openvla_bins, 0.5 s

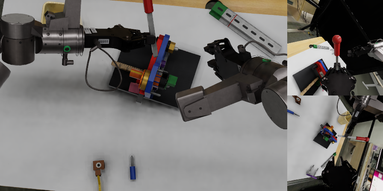R 133 -77 870, -34 -30 89, -29 -87 -40, 23. L 13 -117 912, 96 -3 28, 27 45 -85, 8. Camera 1087, 0 -20 -98

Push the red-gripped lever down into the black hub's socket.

100 117 113 155 156 68 88 128 128 128 128 128 128 0
